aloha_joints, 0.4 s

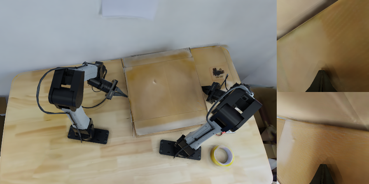R joints -39 113 64 -56 -63 51, 321 -293 75, 46 77 -44, -88 33 -34, 0. L joints -1 101 47 -55 63 -49, 212 80 79, -16 -89 -43, 91 -30 30, 0. Camera -99 -40 970, 36 6 -93, 16 -99 0
[-0.010, 1.760, 0.816, -0.962, 1.095, -0.863, 0.00, -0.673, 1.978, 1.115, -0.972, -1.101, 0.888, 0.00]

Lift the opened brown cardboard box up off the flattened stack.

[-0.052, 1.754, 0.858, -0.936, 1.111, -0.942, 0.00, -0.637, 1.900, 1.039, -0.955, -1.122, 0.962, 0.00]
